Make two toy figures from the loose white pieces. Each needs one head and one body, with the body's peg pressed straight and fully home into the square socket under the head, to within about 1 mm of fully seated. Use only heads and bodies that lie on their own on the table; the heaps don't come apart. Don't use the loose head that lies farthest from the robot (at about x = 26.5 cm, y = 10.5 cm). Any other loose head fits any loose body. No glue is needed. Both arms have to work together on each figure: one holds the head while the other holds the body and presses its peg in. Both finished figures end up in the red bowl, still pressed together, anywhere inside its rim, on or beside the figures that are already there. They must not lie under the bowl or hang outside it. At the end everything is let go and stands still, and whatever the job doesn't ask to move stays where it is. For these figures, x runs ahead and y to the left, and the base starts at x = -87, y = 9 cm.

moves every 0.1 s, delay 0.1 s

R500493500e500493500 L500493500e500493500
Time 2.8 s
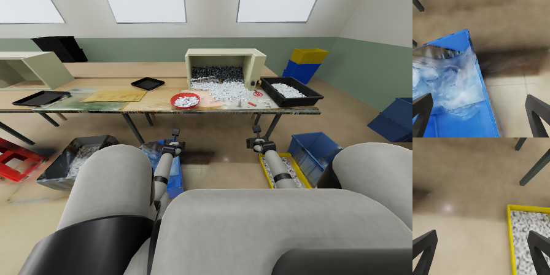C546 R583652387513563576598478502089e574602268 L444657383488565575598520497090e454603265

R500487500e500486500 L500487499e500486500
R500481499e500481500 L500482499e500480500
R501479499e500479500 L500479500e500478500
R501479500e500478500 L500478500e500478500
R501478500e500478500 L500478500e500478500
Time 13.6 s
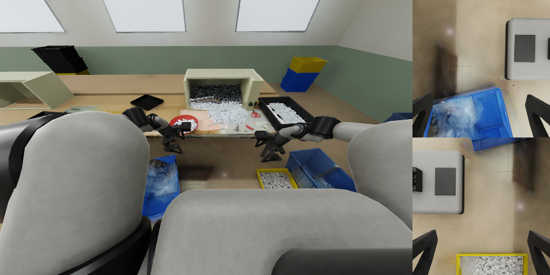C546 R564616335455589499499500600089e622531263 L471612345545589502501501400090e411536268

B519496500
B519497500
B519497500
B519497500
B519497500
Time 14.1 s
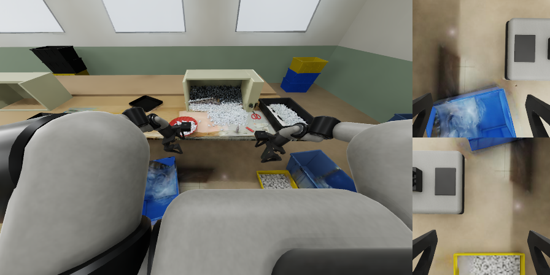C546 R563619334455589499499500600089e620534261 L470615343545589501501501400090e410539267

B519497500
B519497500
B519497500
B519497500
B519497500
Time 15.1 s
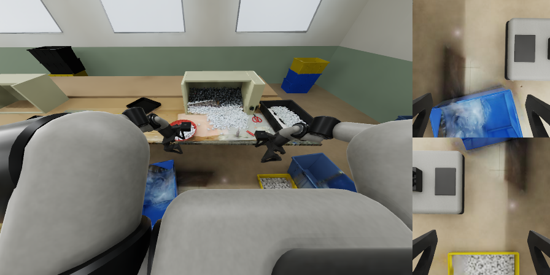C547 R569619331455589499499500600089e626534258 L475615340545589502501501400090e416539263

B519496500
B519496500
B519497500
B519497500
B519497500
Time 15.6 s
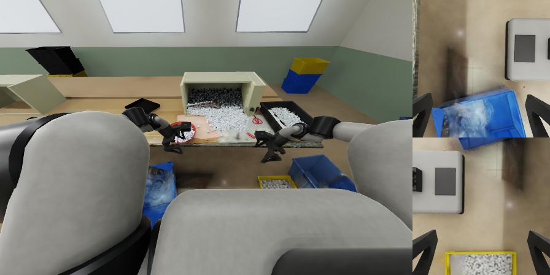C546 R571615332455589500500500600089e627530258 L477611342545589501500501400090e416535266

B519497500
B519497500
B519497500
B519497500
B519497500
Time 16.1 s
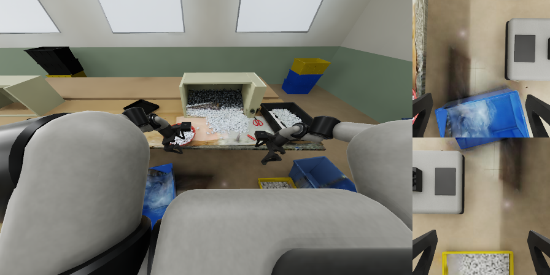C546 R562616336455589499499500600089e619531263 L468612346545589501501501400090e408536269

B519497500
B519497500
B520497500
B520497500
B520497500
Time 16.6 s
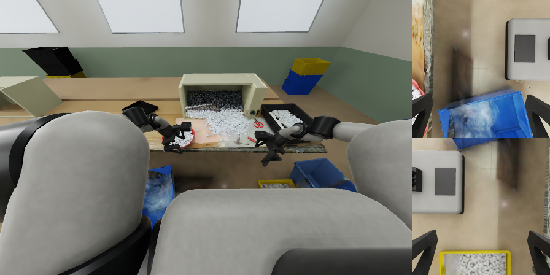C547 R561616337455589500500500600089e617531264 L467612348545589501500501400090e406536272

B519497500
B519496500
B519496500
B519496500
B519497500
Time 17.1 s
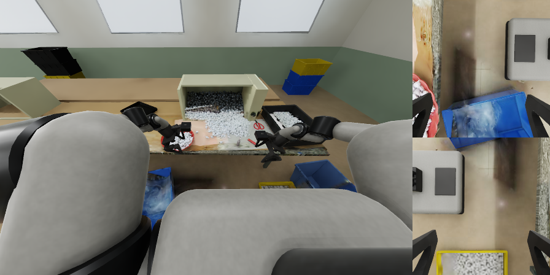C547 R565616339455589499499500600089e622531266 L472612348545589502501501400090e411536271

B519497500
B519497500
B519497500
B519497500
B519497500
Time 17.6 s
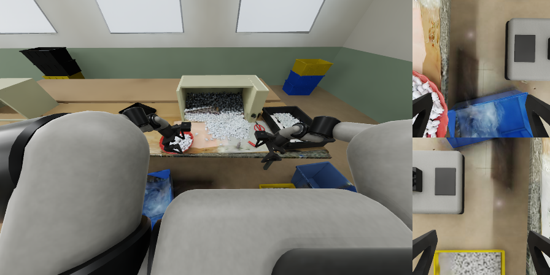C547 R564618334455589499499500600089e621532261 L470613344545589501501501400090e410538267

B519497500
B519497500
B519497500
B519497500
B519497500
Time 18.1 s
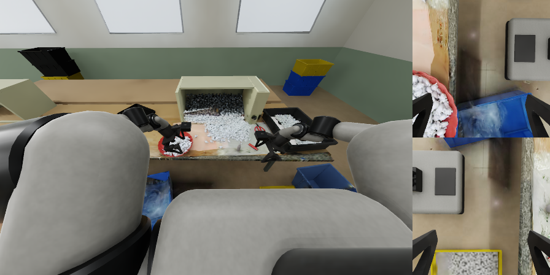C546 R565618333455589500500500600089e622533260 L472613344545589501500501400090e411538268

B519497500
B519497500
B519496500
B519496500
B519496500
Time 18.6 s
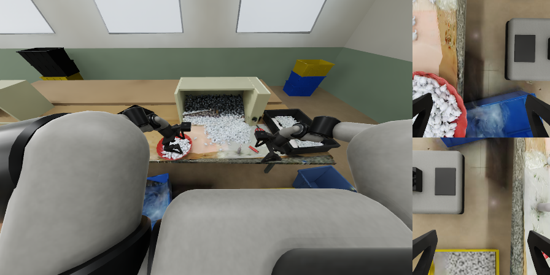C547 R564616334455589500500500600089e620531260 L470612345545589501499501400090e409536269

B519497500
B519497500
B519497500
B519497500
B519497500
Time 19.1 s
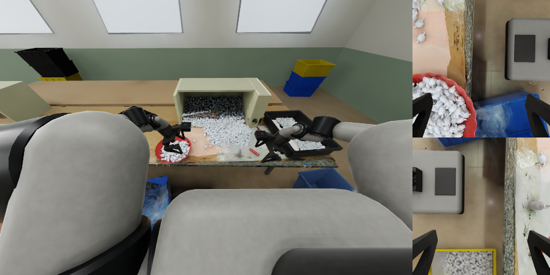C547 R563615332455589499499500600089e621529259 L470610341545589502501501400090e410535265

B519497500
B519497500
B519497500
B519497500
B519497500
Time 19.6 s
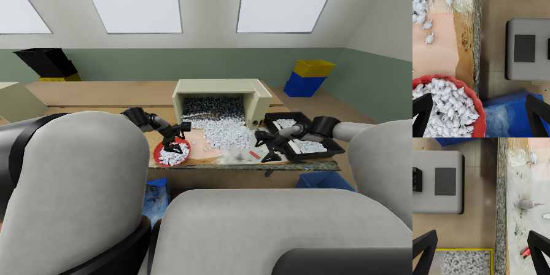C546 R563620335455589499499500600089e621535262 L470616344545589502501501400090e410540267

B519497500
B519497500
B519497500
B519496500
B519496500
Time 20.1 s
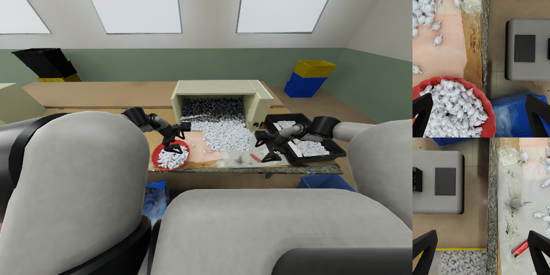C546 R564617335455589499499500600089e621532263 L470612344545589502501501400090e410537267

B519496500
B519497500
B519497500
B519497500
B519497500
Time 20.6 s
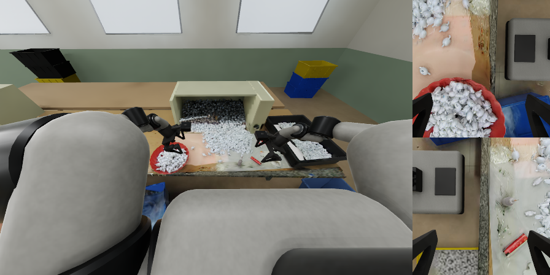C546 R561617337455589499499500600089e618532264 L467613346545589502501501400090e407537269

B519497500
B519497500
B519497500
B519497500
B519497500
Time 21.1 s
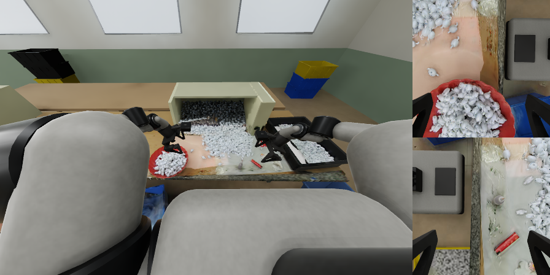C546 R564617334455589499499500600089e621531262 L470612344545589501501501400090e410537267

B519497500
B519497500
B519497500
B520497500
B520496500
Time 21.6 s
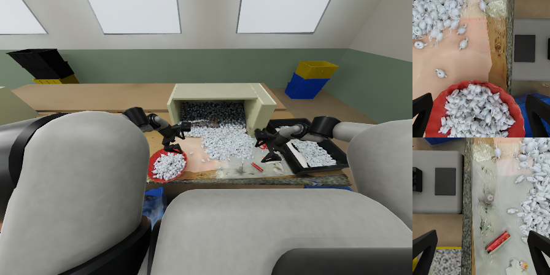C546 R564615339455589499498500600089e622530267 L471610348545589502502501400090e411535271

B520496500
B519496500
B519497500
B519497500
B519497500
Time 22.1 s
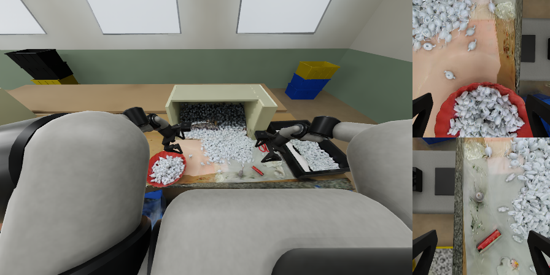C547 R565616333455589499499500600089e622531261 L471612343545589502501501400090e411536266

B519497500
B519497500
B519497500
B519497500
B519497500
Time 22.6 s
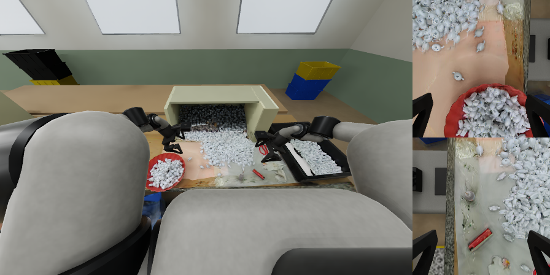C546 R563618334455589499499500600089e621533262 L470614343545589502501501400090e410539266

B519497500
B514497500
B509498500
hold
hold
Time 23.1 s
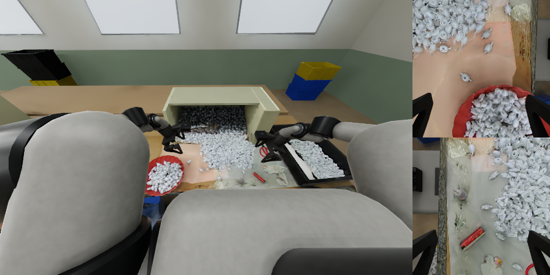C546 R565618333455589499500500600089e621533260 L471613343545589501500501400090e411538267

hold
hold
R505504503501497498460 L507506497500500501460
R510511506502493496460 L514512494499499502460
R517520511503487494460 L525522490499498503460
R518526513504483492472 L533528489500498503481
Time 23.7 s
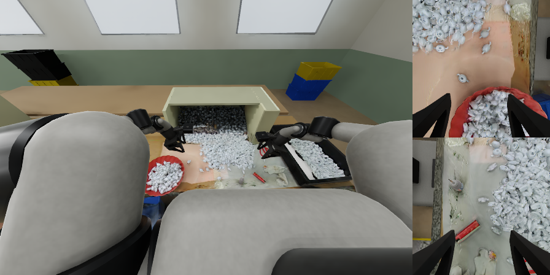C546 R570622336460592498489497599038e621537261 L475618341542591501502500400038e412543269

R522531515505481491488 L539532487500498503500
R521533516505479491500 L540533487501498503500
R523535517505480490500 L542533486501498503500
R521534517505480490500 L541534487500497503500
R520534516505479490500 L541534488500497503500
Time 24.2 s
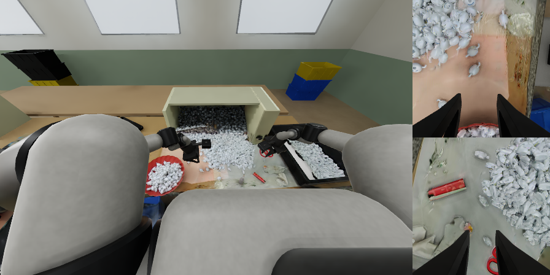C546 R584638345480598497453493588025e618554267 L494636333536593502506499400034e419560275

R521534517505479490500 L539535489501497504500e528534515
R520535517505479490500 L540535488501497504500e531533514
R518534518506480490500 L539534490501497504500
R513529518506482493500 L534531493501498503500
R510524518506484494500 L530529491500498502500
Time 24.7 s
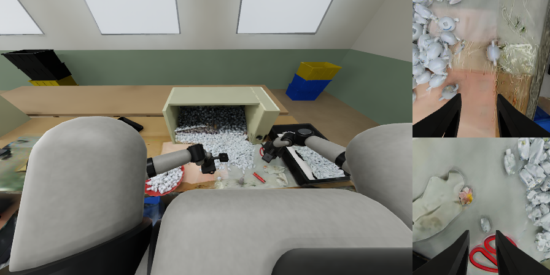C546 R597657352500600502424499565025e610568274 L512655327530595503512499401034e433576280

R505517513504489495500 L519521496501498502500
R498512508503492497500 L513515498
R496504506502495499500 L505507501
R498500503 L501502500
R499497502
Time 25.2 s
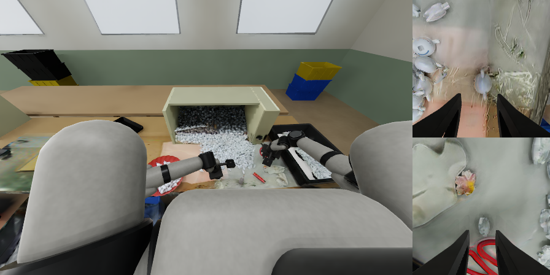C546 R598663355505600507416501555025e605572278 L518662326528596503514499401034e440583281

R499497502
R499498502
R499498501
R499498501
R499498501
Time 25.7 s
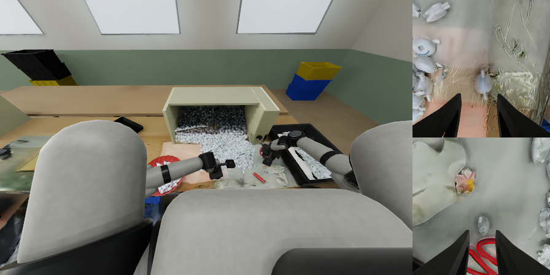C546 R598663356505600507416501555025e605572278 L518662326528596504514500401034e440583281

hold
R500498501
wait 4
R500501501500499500500 L502501500500500501500
R500504502500498500500 L503504499
R500505501500497501500 L505505498
R500505501500497501500 L503505498
R501505501 L503505498
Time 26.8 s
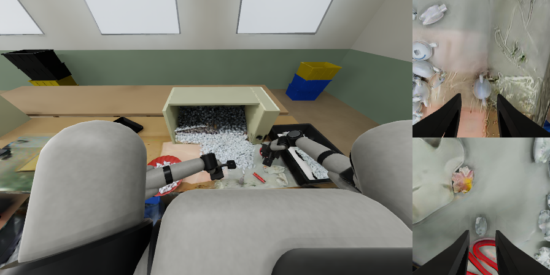C546 R598665356504600508414500551025e603573280 L519664325527596504514501401034e442585281

R500505501 L503506500
R500506500 L503506500
R501504499 L503503500
R501504500 L503503501
R501505500 L503505502
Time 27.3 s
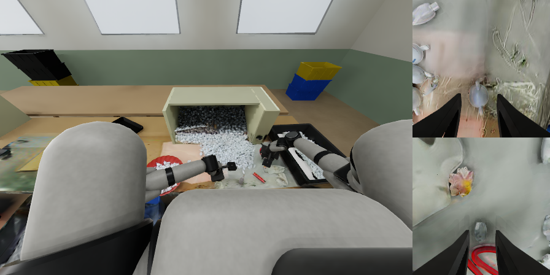C546 R599668357504600508414499551025e601574281 L520667325526596504514500401034e443586281

R500505499 L502503501
R499504499 L502500501
R501504499 L501498502
R501503499 L501498502
R501503499 L501498501
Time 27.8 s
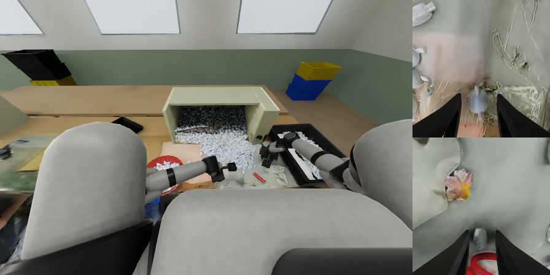C546 R598670357504600508414499550025e600575282 L520668325526596504514500401034e444587281

R500500500 L500500500
R500500500
hold
hold
hold
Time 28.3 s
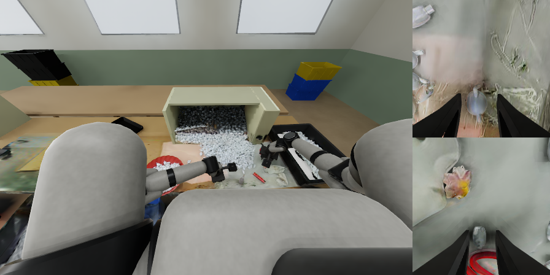C546 R598670358504600508414499550025e600575282 L521668325527596504513500401034e444587280

hold
R499500496 L500500501
R497498494 L500501501
R497497494 L500501501
R503500495
R505502496 L501498501
R502501498500500500474 L501498501500500500466
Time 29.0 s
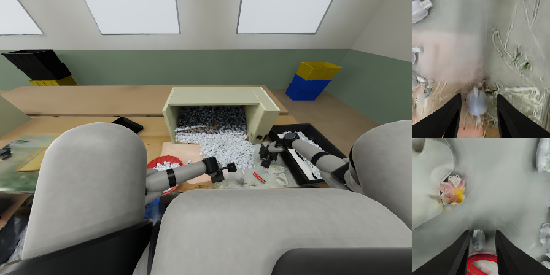C546 R597669357503600508414499550025e601575281 L520669325527596504513500401034e444587280

R503501498500500499474 L501498501500500500466
R503500498500500499489 L501498501500500500482
R503500498500500499489 L500499501500500500482
R502501498500500499489 L500499501500500500482
R503501497
R502501497
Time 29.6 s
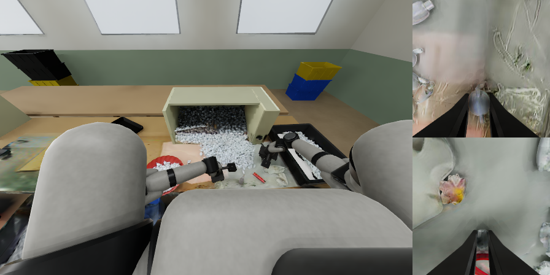C546 R597669357503600509414498550011e601575281 L520669325527596504513500401019e444587280

R502501497
R502501497
R502501497
R502500498
R501500498
R501500498
R501500498
R501489498 L498488500
R500478498 L497477499
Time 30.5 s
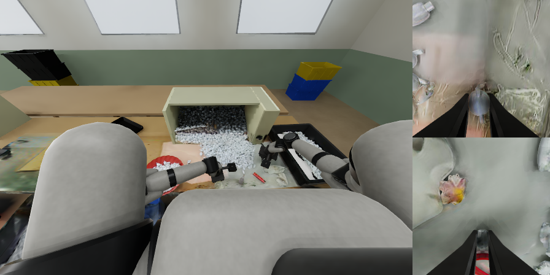C546 R597669356504600508413500550011e603574280 L521669325527596504513501401019e443586281

R498470500502496503490 L498477498497502496490
R497466504504491505490 L496484497494504493490
R488459497505485507490 L496484496492507490490
R478453490507481509490 L497479497490508487490
R467454482508477510490 L500473499489510483490
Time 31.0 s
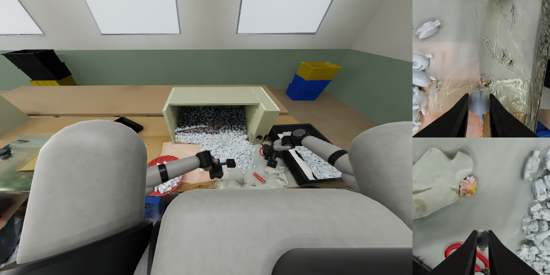C546 R594656353496599512407492536011e610568274 L521659325539592495505492400019e438582281

R465461473507476509490 L499473498488510482490
R458471466506475510490 L498474496487510483490
R456475466506476510490 L499474496487510483490
R456478467506476509490 L500473497488511482490
R454479469507476510490 L501473498488511482490
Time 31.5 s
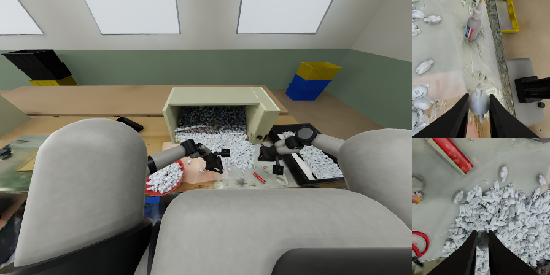C546 R570640335469594516405471487011e619556264 L522644325564569466477474406019e433577281

R452481471508476510490 L502473497487510482490
R451483471508476510490 L505471497487510481490
R449484471508476511490 L507470496487511480490
R447485471507476511490 L506472496487511481490
R451487476506479510490 L506474497489510483490
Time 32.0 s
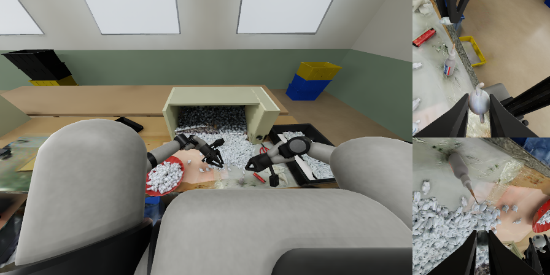C546 R547634319448585510426461445011e620557260 L522631325572537441451467419019e436579284

R453486482506481509490 L506476498490509484490e515498513
R466487492504486507490e493509509 L505482498493506488490e510493513
R474487500503491506490e493501513 L502487499496504493490
R490488511504496502490 L501488501498503496490
R496490513504499501490 L502493500
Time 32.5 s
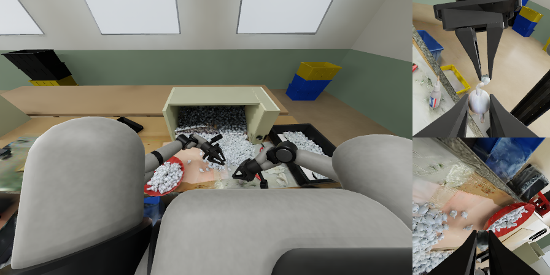C546 R532631312439579501444457429011e617563261 L524625324571518432439468428019e441580287

R497494506 L500496500
R498495504 L500496500
R498495504 L500496500
R498495504 L500496500
R498495504 L500497500
R499497503 L500498499
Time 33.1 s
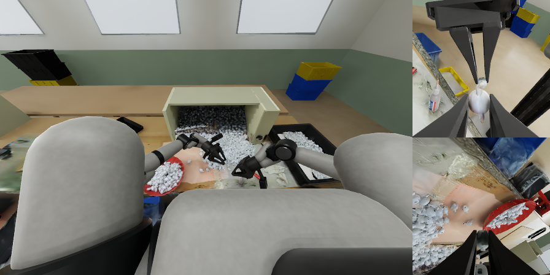C546 R531630313438578502445458428011e617563262 L524624324570517431438468429019e442580288

R499497502 L500498500
R500498501
R500498501
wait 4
R498497503500502500490
R497495507499503500490
R496493509499503499490
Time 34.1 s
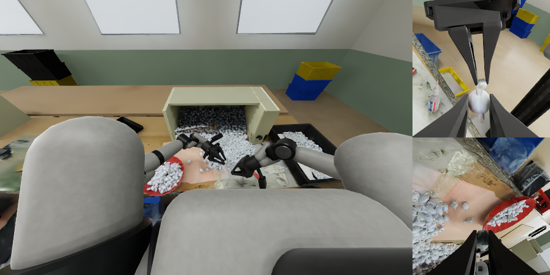C546 R530629315437578503444457429011e617563263 L524624324570516431437468429019e442580288

R496494509499503499490e498491509
R496495506e499489509
R497496506
R497496505
R497498500
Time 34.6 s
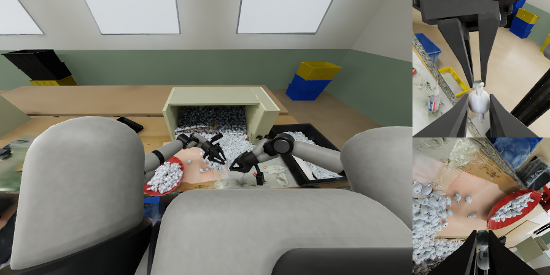C546 R528627319438578504442458431011e616561266 L524624324570516431437468429019e442580288

hold
Re500494502
Re501494502
hold
hold
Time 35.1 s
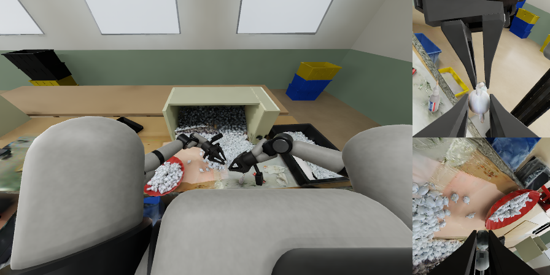C546 R528627318438578504442457431011e616561267 L524624324570516431437468429019e442580288

hold
hold
R500499501
R499499504
R498499504
R496497503
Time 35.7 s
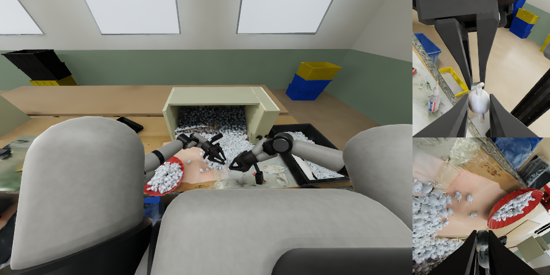C546 R529627319438579504441458431011e615560267 L524624324570516431438468429019e442580288

R495496503e498494506
R496496504e498493507
R497496506
R495495505
R496497505
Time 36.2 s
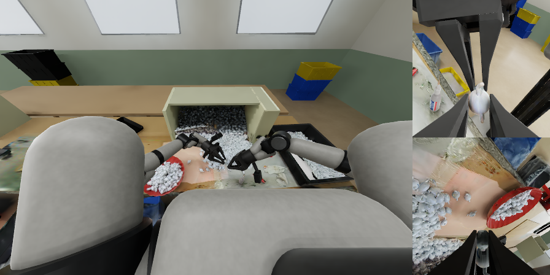C546 R527626320438578503442457431011e614560270 L524624325571517431438468428019e442580288

R496496506
R497497505
R498498504
R498497505e498494505
R500500500
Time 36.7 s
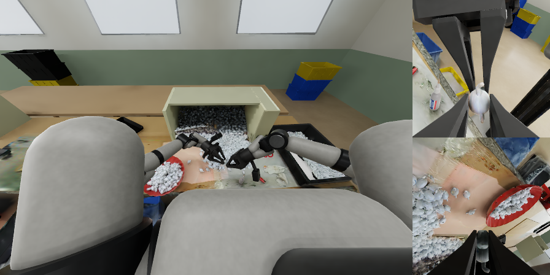C546 R526626321438578503442456431011e614561271 L523624325571517431438468428019e442580288

R500500500500500500490
hold
L501498499
R500500500500500500515 L501498499
R500500500500500500515
R500499500500500500512
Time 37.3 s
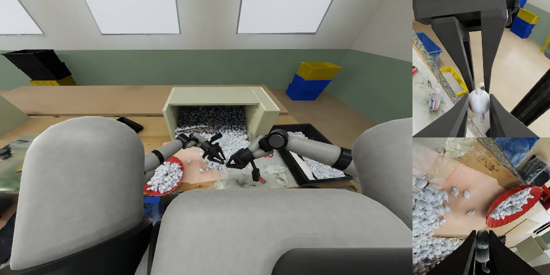C546 R526626322438579503442456431023e614558271 L524623324570517431437468429019e442580288

L498500503
L497500503
L498499501
L498499501
R513488495
R527478491
R530482493499502497500 L490501504504499502490
R525492500498504495500 L480503507508499503490e488480504
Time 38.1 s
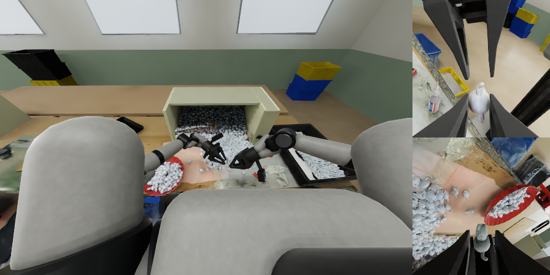C546 R533621319439579503440456433024e617553268 L523623324570517431437468429019e440578288

R523501505497507493500 L465508511514499506490e481473504
R527507510496509491500 L456509517517498509490
R533515514495510489500 L448512519520498510490
R532520516495511489500 L446513518522499510490
R526524515494511489500 L445513519522499510490e480474494
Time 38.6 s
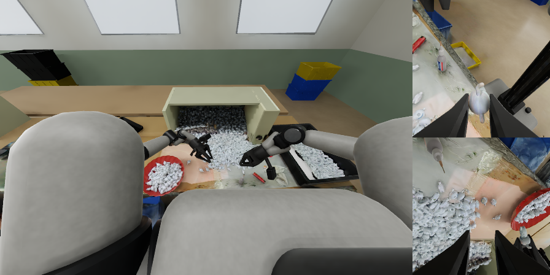C546 R546627325452587506425462446024e617549268 L502629331567545441441484421019e432569287

R521524514494511490500 L444513519521499510490e482473494
R517526514495511490500 L443513519521498511490
R516529513495510490500 L443514518521498511490
R512531510494510490500 L444514518521499510490
R509533507494510490500 L445515518521499510490
